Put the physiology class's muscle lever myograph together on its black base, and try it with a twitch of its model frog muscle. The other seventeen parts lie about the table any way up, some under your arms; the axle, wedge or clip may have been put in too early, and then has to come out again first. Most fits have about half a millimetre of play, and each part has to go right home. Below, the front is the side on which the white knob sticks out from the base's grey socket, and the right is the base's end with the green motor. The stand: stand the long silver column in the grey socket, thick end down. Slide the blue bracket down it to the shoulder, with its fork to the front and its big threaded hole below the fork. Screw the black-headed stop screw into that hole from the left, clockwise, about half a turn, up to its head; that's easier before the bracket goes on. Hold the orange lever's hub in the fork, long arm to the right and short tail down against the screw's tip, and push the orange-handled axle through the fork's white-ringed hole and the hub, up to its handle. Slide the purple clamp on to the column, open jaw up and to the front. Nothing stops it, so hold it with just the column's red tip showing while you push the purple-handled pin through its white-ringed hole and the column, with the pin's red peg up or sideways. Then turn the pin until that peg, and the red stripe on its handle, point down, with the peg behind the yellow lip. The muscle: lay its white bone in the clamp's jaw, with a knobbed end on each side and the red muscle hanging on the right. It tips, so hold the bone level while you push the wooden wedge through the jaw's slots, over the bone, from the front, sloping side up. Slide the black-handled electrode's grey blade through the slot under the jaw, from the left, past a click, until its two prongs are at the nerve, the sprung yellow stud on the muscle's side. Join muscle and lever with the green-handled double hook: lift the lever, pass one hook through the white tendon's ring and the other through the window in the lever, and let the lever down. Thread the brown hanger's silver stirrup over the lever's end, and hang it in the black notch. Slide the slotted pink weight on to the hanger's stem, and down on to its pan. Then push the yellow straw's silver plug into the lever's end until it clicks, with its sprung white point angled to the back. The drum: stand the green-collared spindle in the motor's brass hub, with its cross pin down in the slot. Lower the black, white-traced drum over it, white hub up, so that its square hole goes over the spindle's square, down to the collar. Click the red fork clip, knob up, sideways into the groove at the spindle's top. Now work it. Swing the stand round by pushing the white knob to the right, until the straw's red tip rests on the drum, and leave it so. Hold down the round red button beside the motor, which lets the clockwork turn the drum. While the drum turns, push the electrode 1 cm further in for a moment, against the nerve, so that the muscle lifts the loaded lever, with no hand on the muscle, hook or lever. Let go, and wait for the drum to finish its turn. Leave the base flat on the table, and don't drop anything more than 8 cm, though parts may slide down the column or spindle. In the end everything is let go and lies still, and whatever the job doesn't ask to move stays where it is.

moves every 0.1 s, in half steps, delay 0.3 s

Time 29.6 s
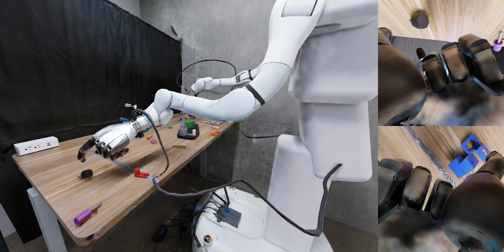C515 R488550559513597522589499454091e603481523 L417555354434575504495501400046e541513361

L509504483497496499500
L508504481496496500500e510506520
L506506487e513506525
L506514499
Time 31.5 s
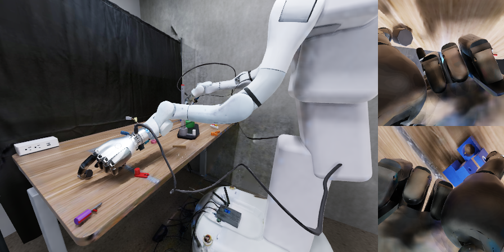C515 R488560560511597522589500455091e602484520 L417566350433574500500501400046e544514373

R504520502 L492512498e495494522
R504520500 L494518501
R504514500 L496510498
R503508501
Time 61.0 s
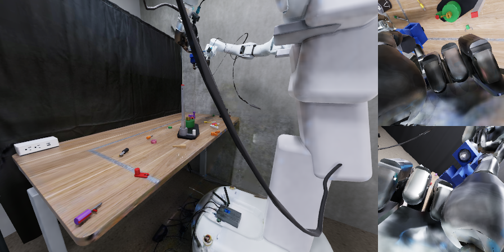C515 R509451477473478406502402522070e612431537 L506445464555566551417545531021e525395328

L502500499519508535490
L503500501520508533490
L503502501520508533490
L503502501518508534490
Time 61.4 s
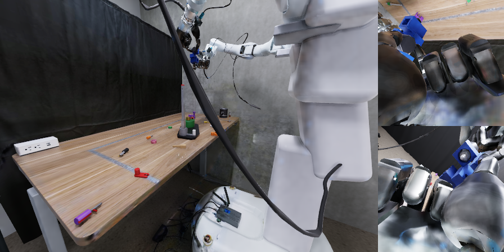C515 R509451477473478406502402522070e612431537 L506445464539571558410516542021e525407320

L500500500500500500490
L500500500500500500490
R498496501 L494492501503502512490
L500496500504500507490
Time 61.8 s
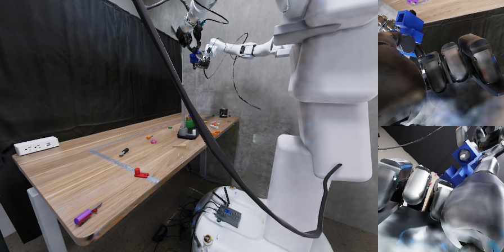C515 R510452477473479406502402521070e612431537 L507446463534571562411503545021e525414316

hold
L498496501
L498496501
L498496501
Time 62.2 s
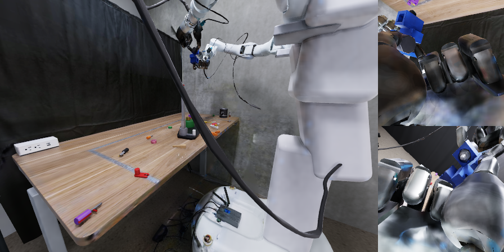C515 R509452477473478406502402522070e612431537 L506446463531572562411499545021e525414316

hold
hold
hold
hold
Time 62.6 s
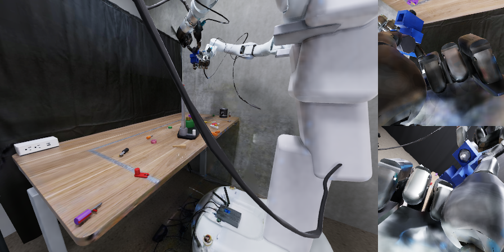C515 R509451477473478406502402522070e612431537 L506445464530572562411498545021e525414316

L497500499500500500524
L499500498500500500524
L499500498500500500519
Re502490499 L499504498
Re503484498 L495492487
R497498502 L491482477
L487474478e519510481
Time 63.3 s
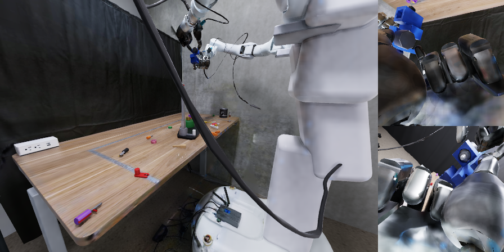C515 R510452477474478406502402522070e612430536 L506445464530572563411497545039e526415315

L493486488e516494488
L494490490
Re505472497 L495492487
Re505470497 L493488488
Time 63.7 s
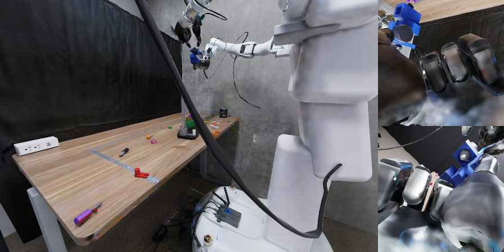C515 R509452477473479406502402522070e612428536 L505441460530572563411498545039e528417313

L494490490e512498493
L494490490e512494493
L494492490
Re504474495 L495494491
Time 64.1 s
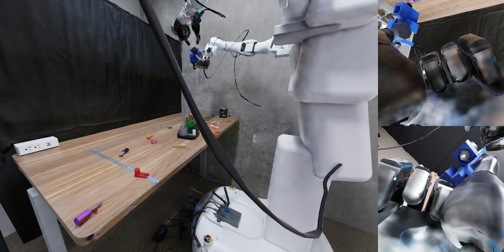C515 R509452477473479406502402521070e613426536 L504439458530572563411498545039e529418312

Re504474495 L497496495
hold
hold
hold
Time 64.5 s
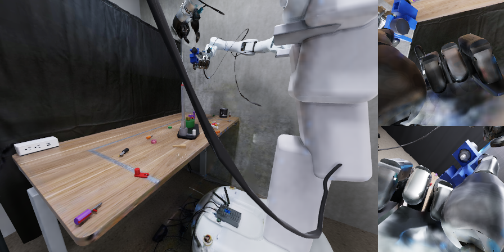C515 R509451477473478406502402522070e613424536 L503437457530572563411498545039e530418311

hold
hold
hold
hold
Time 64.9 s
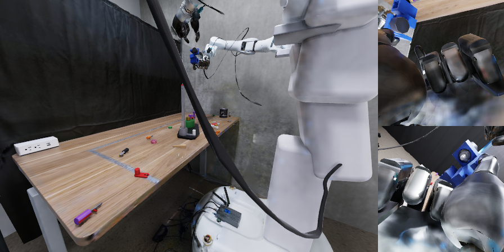C515 R509452477473479406502402522070e613423536 L503437457530572562411498545039e530418311

hold
R497506495505500509490 L508472505497508499500
R495512491510502517490 L517442509493514500500
R496514489512502521490 L514422512492516502500
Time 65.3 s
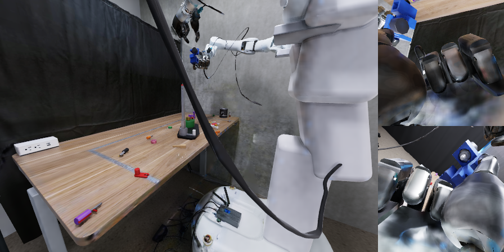C515 R509452477473478406502402522070e614423536 L503437457530572562411498545040e531415311

R499510491508500514490 L507446508497510502500
R498510489508500514490 L518456515498514501500
R495514491511502519490e528502504 L539458526496522498500e508438528
R496518489513502522490e531506505 L545446532495524499500e507430538
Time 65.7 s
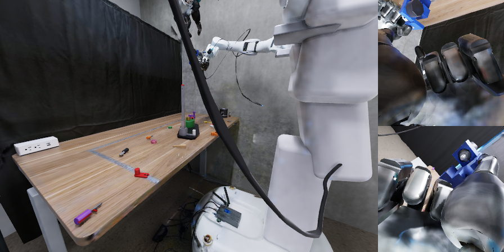C515 R508454475475482405513402515070e618424537 L506426458536575556415500553040e532405314

R497518488513500522490 L546456531498524497500
R496520486513500522490 L555464533501526495500
R496518486513502522490 L557472533502524492500
R496518486513502522490 L559474532504524491500
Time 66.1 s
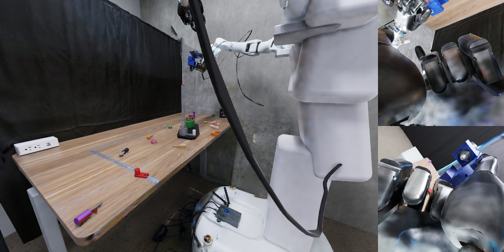C515 R507457474476487404528404506070e623426538 L515418463546575547425504566040e532396320

R495518487514502524490 L562476530508526490500
R496518489513502522490 L558480526508522490500
R496520486514502524490 L559480525511522487500
R492522484516502527490 L564478525515524482500
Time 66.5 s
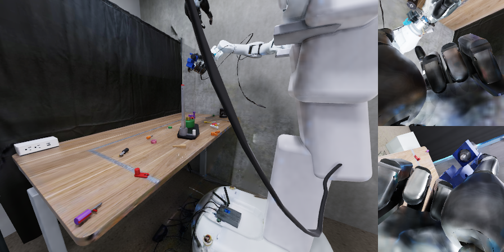C515 R505461471476493403544410496070e628430539 L527413469558571540439506579040e529392326

R496516486511500519490 L544486518511518487500
R496518486512500521490 L532488514514514485500
R491524489518504529490 L536480513522516478500e463538513
R492530484519504531490 L522492505526512473500e456556505
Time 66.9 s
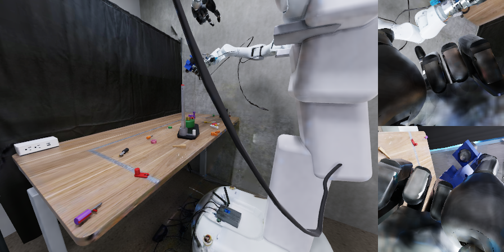C515 R504464469476499403558419487070e632434539 L537409473570562536451505587040e524394330

R495532480519502531490 L506500499526508470500
R493530481520502533490 L475520489526502470500
R494532483519502531490 L454540481525496471500
R495528484515502526490 L442552477518490475500
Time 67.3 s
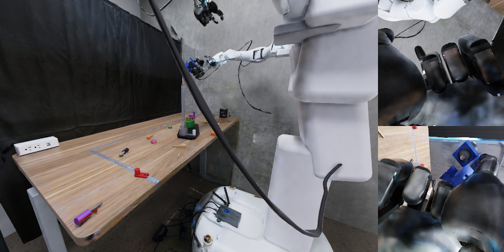C515 R502468466473507404574437475070e634438539 L541406475581543540458496591040e518402331

R495524487512502521490 L448552475513490478500
R495520487511502522490 L451550476510490482500
R498514492505502513490 L468534486507494489500
R499516494507502512490 L470536485505494490500
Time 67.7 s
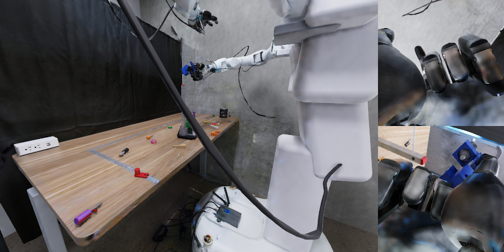C515 R500473463470513405584456467070e634443539 L531414470584524549452490587040e514415328

R495516491511502519490 L462542479505490490500
R494520490512502521490 L448556475504488488500
R497518495507502512490 L467536485504492491500
R495514496507502512490 L469538484502492492500
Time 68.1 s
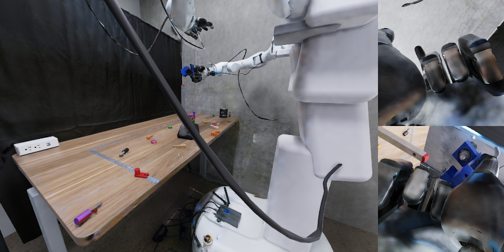C515 R500475461467515407588470464070e633447539 L524422466583515554447489584040e514423325

R492516495510502517490 L467546476503490493500e507514491
R493520492512502521490 L456560473504488491500e507514491
R493518497507502512490 L471542483500492493500
R495524496506502510490 L473544481499492494500
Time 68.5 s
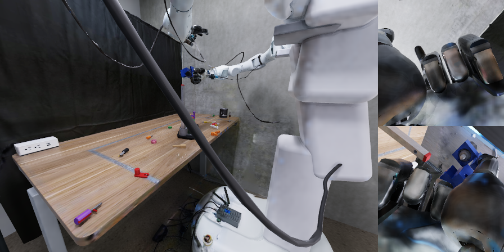C515 R499478459465518408591483462070e631450539 L517430462580510559441489580040e516429322

R493530497508502514490 L469548476501490495500
R494540494509502515490 L459560471502488492500e505520492
R495530499506502510490 L473542481500492493500e502506499
R498514501 L476544479499492494500
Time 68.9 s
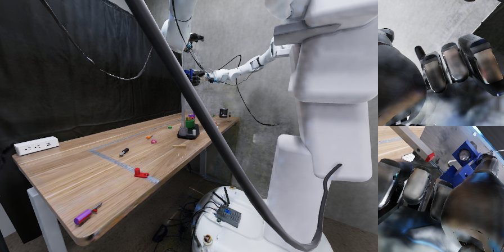C515 R498482458462520410592495461070e628454538 L511439458576506564436491576040e517432320

R499502505 L476550475500492496500
L465562469499488494500
L476544479500492496500
L478542478500492496500
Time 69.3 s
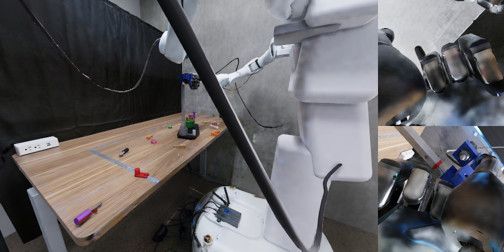C515 R498486457461521410592500460070e626457538 L505450452572503569431493572040e518436319

L475550473498490497500
L469562467497488495500
L479542477499492494500
L482544478497492495500
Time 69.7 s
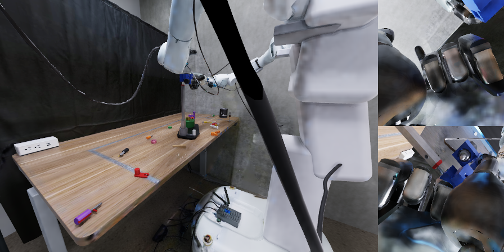C515 R497486458461521410592500460070e626457538 L500458448568503573427495568040e519439318

L480552470498492497500
L477562465497490495500
L484546477498492497500
L487534482498494497500
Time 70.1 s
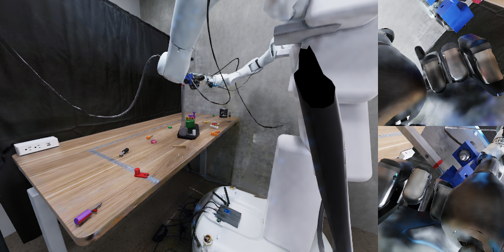C515 R497486458461521410592500460070e626457538 L496467443564502577423498564040e520442317

L487532482498494497500
L488530484499494498500
L492526486
L492518491499498498500
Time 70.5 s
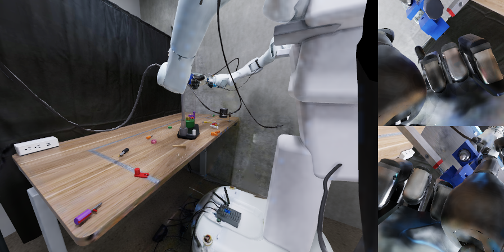C515 R497486458461521410592500460070e626457538 L493475438560502580420501560040e521444317

L492514491
L493512492499496498500
L493514492
L496512493
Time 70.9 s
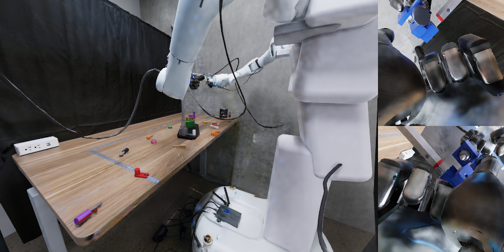C515 R497486458461521410592500460070e626457538 L492480436559502581419502559040e520445317

L496514493
L496508498500498500500
hold
hold
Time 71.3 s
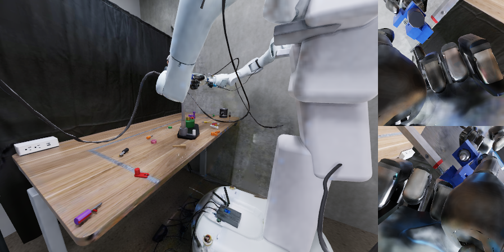C515 R497486458461521410592500460070e626457538 L491482435558502582418503558040e520446317

L500496500
hold
hold
hold
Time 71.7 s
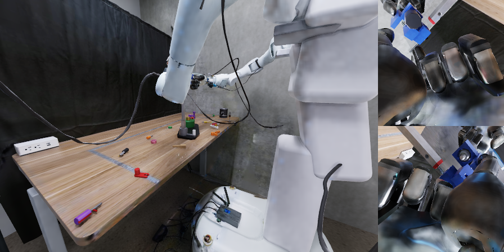C515 R497486458461521410592500460070e626457538 L491483434557502582418503557040e520446317

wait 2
R499506498
R499512498
R499516498
R499518498
R501512497
R501506497
hold
